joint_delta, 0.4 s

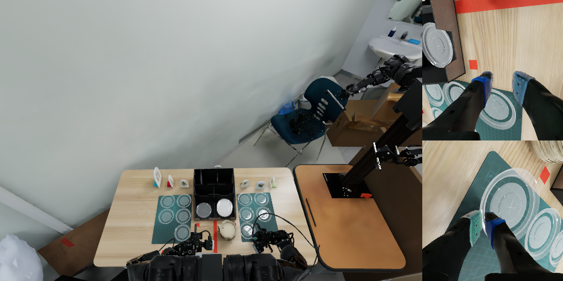R joints 11 45 -42 49 -60 2 47, 225 -223 17, 25 55 -79, 70 47 54, 2. L joints -12 -43 70 107 10 -14 47, 206 73 79, 44 -24 -86, -88 5 -47, 21. Camera -96 -10 1241, 65 1 -76, -1 -100 -2

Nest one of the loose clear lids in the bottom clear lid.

R514577539698548689460498 L600341452405556633250501
